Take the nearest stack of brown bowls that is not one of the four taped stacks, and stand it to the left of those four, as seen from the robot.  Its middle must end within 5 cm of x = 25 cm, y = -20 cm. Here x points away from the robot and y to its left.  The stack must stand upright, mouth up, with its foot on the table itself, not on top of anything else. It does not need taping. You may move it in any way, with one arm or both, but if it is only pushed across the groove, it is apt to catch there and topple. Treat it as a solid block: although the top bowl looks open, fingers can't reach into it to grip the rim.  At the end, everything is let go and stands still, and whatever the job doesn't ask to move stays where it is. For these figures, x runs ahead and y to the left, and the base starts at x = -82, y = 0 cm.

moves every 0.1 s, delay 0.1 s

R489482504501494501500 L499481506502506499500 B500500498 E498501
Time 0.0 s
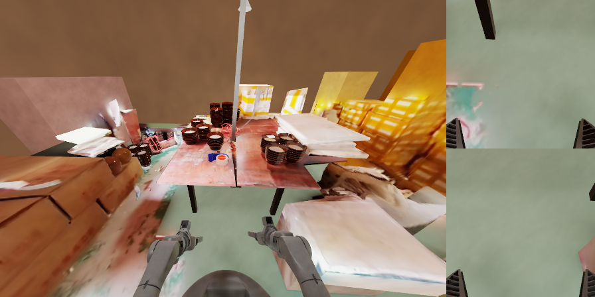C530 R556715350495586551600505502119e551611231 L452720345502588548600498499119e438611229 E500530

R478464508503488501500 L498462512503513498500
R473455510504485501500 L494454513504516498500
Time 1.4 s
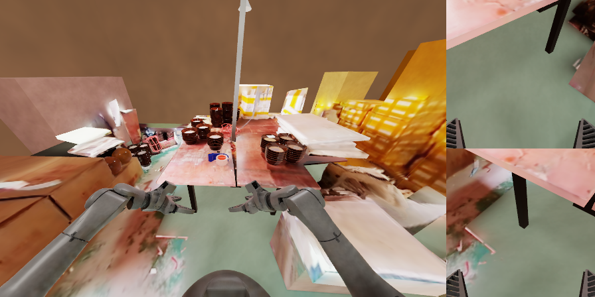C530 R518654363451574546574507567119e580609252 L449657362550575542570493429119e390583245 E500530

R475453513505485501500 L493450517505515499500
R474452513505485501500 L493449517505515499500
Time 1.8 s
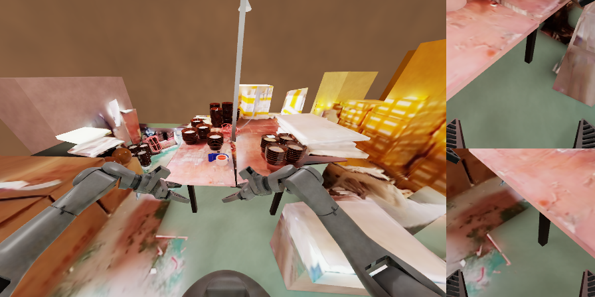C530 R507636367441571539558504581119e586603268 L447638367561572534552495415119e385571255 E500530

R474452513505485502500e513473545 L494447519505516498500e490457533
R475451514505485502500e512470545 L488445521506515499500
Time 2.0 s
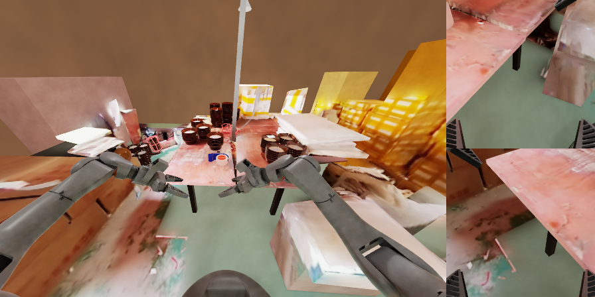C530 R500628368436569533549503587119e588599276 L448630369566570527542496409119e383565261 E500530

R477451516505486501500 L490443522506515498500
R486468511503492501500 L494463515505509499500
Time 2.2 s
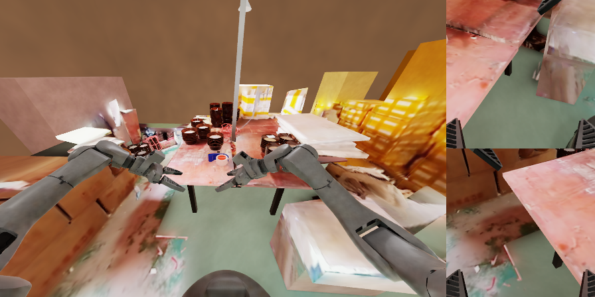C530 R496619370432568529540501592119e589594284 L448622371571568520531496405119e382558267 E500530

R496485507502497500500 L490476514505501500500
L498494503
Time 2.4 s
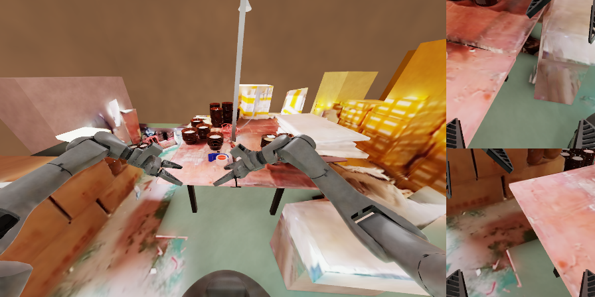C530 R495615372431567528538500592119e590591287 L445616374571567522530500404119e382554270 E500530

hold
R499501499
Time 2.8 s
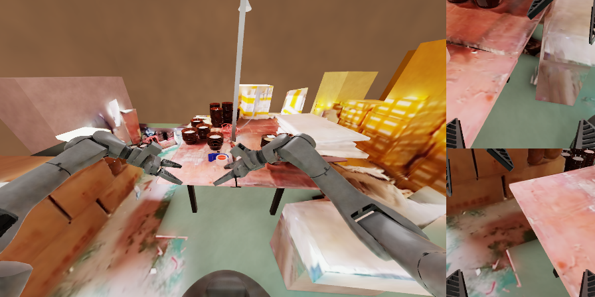C530 R495615372431567528538500593119e590591288 L445616374571567523530500405119e382554269 E500530

hold
hold
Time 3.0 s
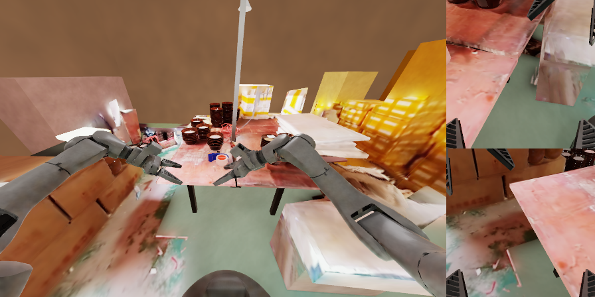C530 R495615372431567528538500593119e590591288 L445616374571567523530500405119e382554270 E500530

B505501499
B510502498
B514503498
B518504498
B520505498
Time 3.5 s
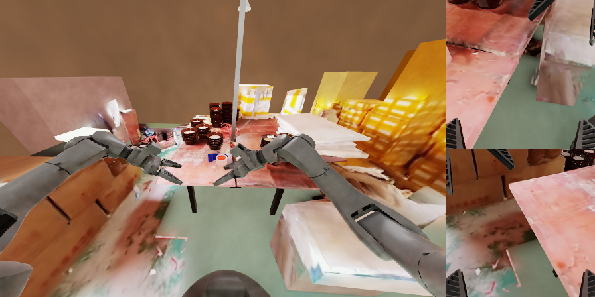C530 R495615372431567528538500593119e590591288 L445616374571567523530500405119e382554269 E500530

B521505497
B522506497
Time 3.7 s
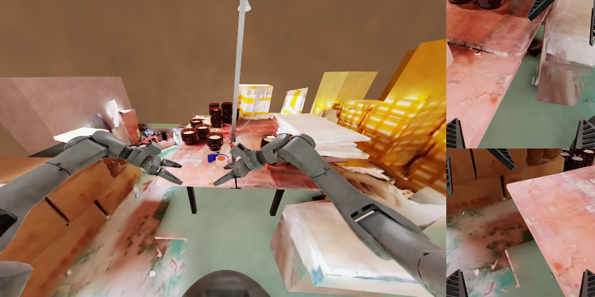C530 R495615372431567528538500593119e590591288 L445616374571567523530500405119e382554269 E500530

B522506497
B522506498
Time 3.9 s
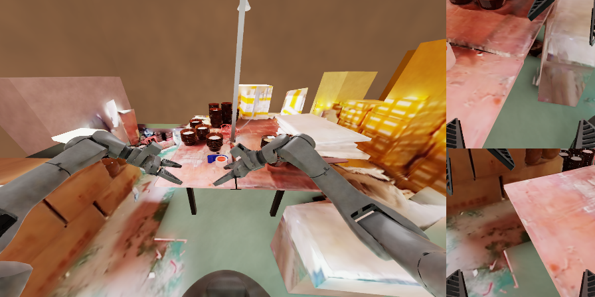C530 R495615372431567528538500593119e590591288 L445616374571567523530500405119e382554269 E500530

B522506498
B522506498
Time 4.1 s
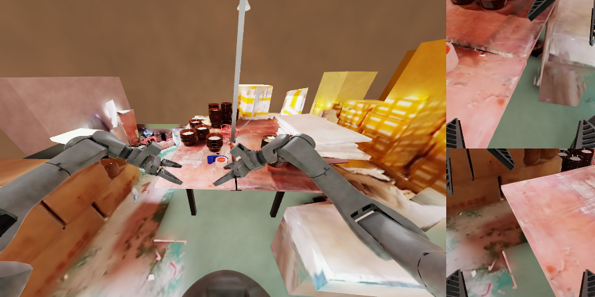C530 R495615372431567528538500593119e590591288 L445616374571567523530500405119e382554269 E500530

B522506497
B522506497
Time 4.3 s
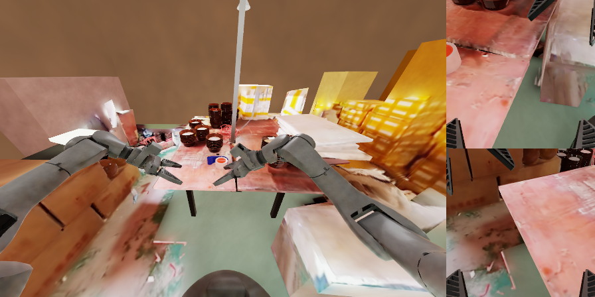C530 R495615372431567528538500593119e590591288 L445616374571567523530500405119e382554269 E500530

B522506497
B522506498
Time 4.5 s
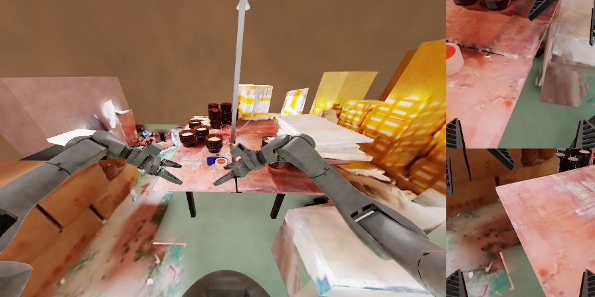C530 R495615372431567528538500593119e590591288 L445616374571567523530500405119e382554269 E500530

B522506498
B522506498
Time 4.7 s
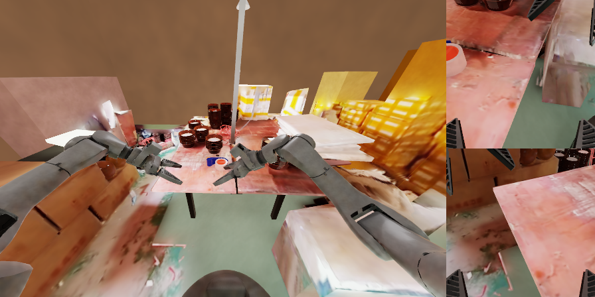C530 R495615372431567528538500593119e590591288 L445616374571567523530500405119e382554269 E500530

B522506497
B522506497
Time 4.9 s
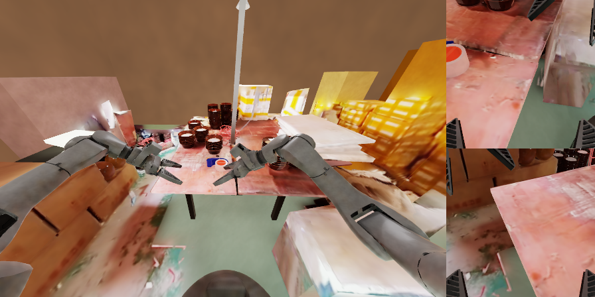C530 R495615372431567528538500593119e590591288 L445616374571567523530500405119e382554269 E500530

B522506497
B522506498
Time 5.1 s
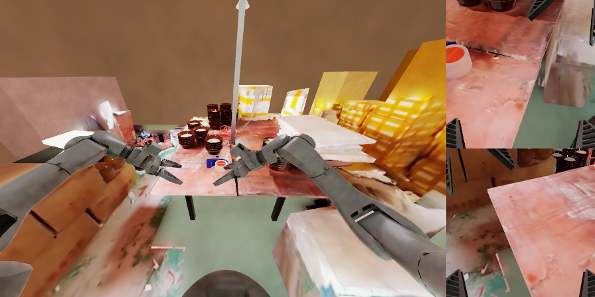C530 R495615372431567528538500593119e590591288 L445616374571567523530500405119e382554269 E500530

B522506498
B522506498
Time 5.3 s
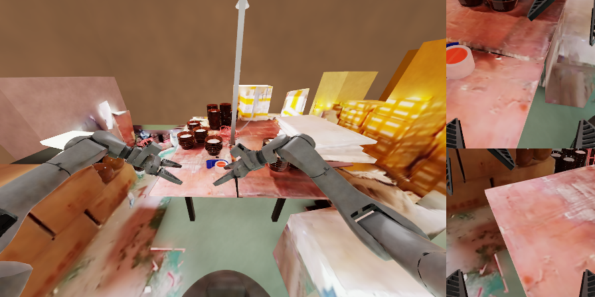C530 R495615372431567528538500593119e590591288 L445616374571567523530500405119e382554269 E500530

B522506497
B522506497
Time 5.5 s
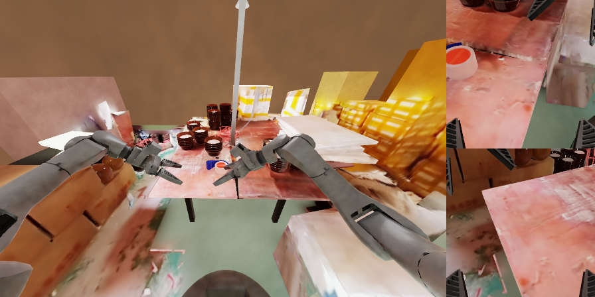C530 R495615372431567528538500593119e590591288 L445616374571567523530500405119e382554269 E500530

B522506497
B522506498
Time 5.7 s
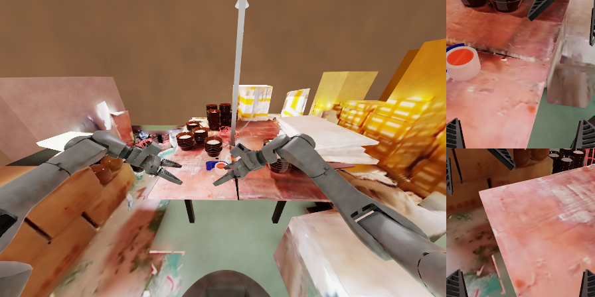C530 R495615372431567528538500593119e590591288 L445616374571567523530500405119e382554269 E500530

B522506498
B522506497
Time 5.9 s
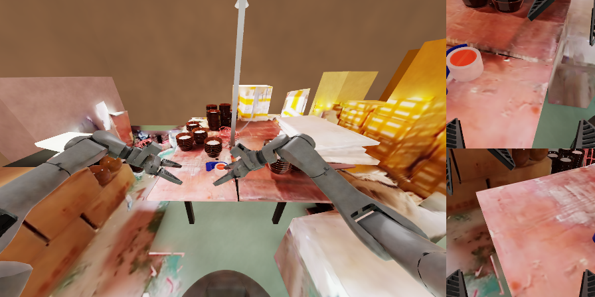C530 R495615372431567528538500593119e590591288 L445616374571567523530500405119e382554269 E500530

B521506497
B521506497
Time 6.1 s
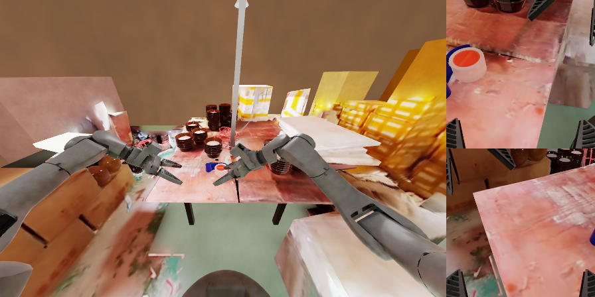C530 R495615372431567528538500593119e590591288 L445616374571567523530500405119e382554269 E500530

B521506497
B522506498
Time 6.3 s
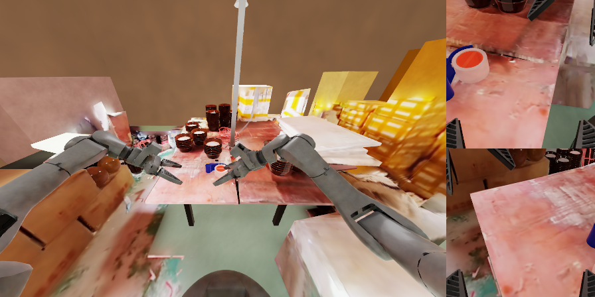C530 R495615372431567528538500593119e590591288 L445616374571567523530500405119e382554269 E500530

B522506498
B522506498
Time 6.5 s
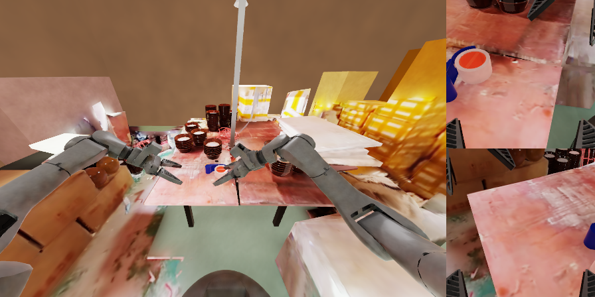C530 R495615372431567528538500593119e590591288 L445616374571567523530500405119e382554269 E500530

B522506497
B522506497
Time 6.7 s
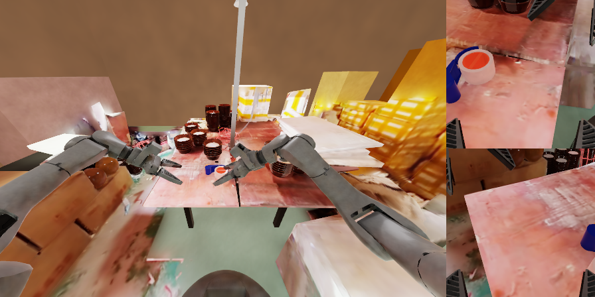C530 R495615372431567528538500593119e590591288 L445616374571567523530500405119e382554269 E500530

B522506497
B522506498
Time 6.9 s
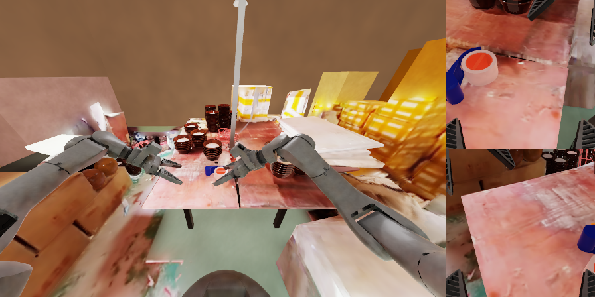C530 R495615372431567528538500593119e590591288 L445616374571567523530500405119e382554269 E500530

B522507498
B522507498
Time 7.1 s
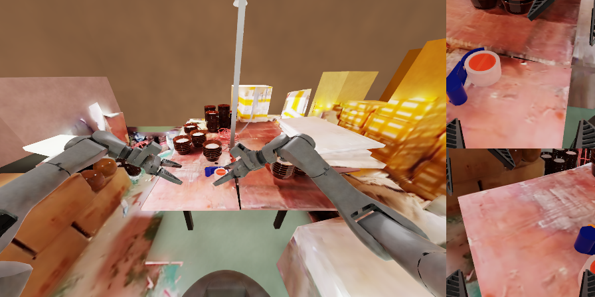C530 R495615372431567528538500593119e590591288 L445616374571567523530500405119e382554269 E500530

B522506497
B522506497
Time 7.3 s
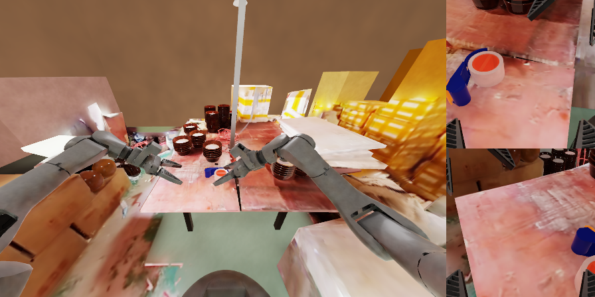C530 R495615372431567528538500593119e590591288 L445616374571567523530500405119e382554269 E500530

B522506497
B522506498
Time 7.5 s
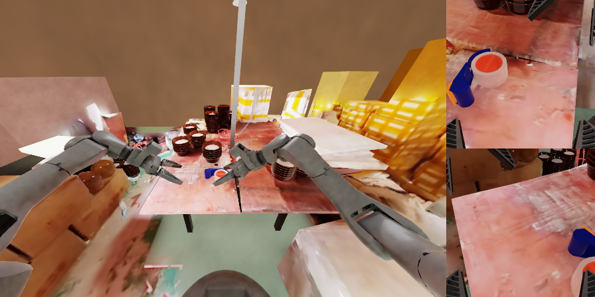C530 R495615372431567528538500593119e590591288 L445616374571567523530500405119e382554269 E500530

B522506498
B521506498
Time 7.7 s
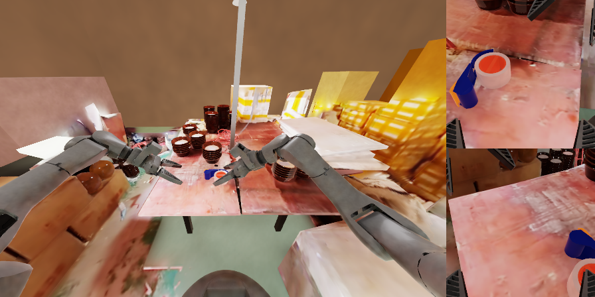C530 R495615372431567528538500593119e590591288 L445616374571567523530500405119e382554269 E500530

B521506497
B521506497
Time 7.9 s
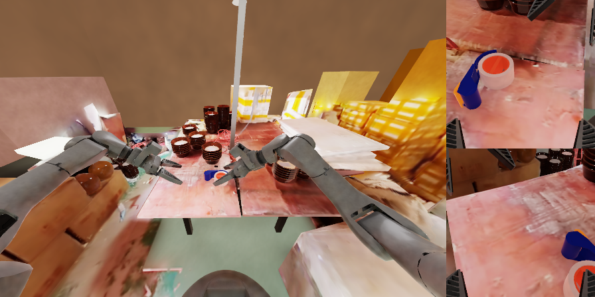C530 R495615372431567528538500593119e590591288 L445616374571567523530500405119e382554269 E500530

B522506497
B522506498
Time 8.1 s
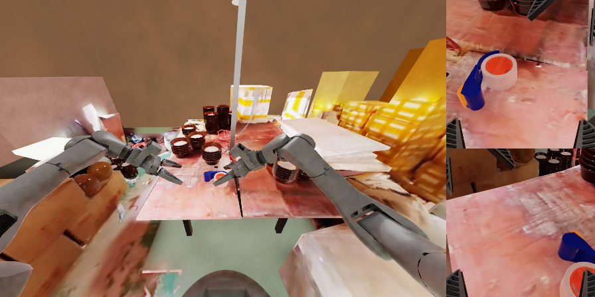C530 R495615372431567528538500593119e590591288 L445616374571567523530500405119e382554269 E500530

B522506498
B522506498
